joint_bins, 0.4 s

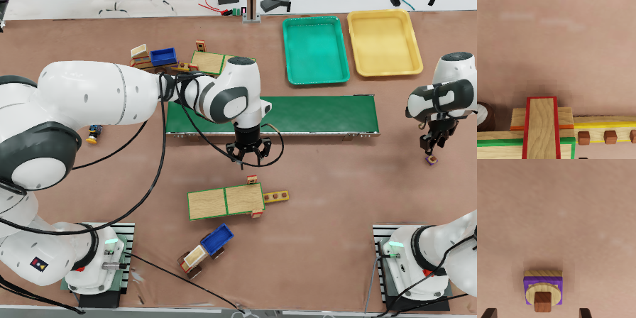R joints 45 17 -52 -145 -8 131 -32, 329 -645 63, -43 -26 -86, 51 -86 0, 54. L joints -32 28 -25 -106 -17 118 -54, 249 4 137, -49 -6 -87, 16 -99 -2, 53. Camera -22 4 1024, 31 4 -95, 1 -100 -4

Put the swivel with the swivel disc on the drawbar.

120 142 136 125 138 142 120 154 128 128 128 127 128 128 128 153
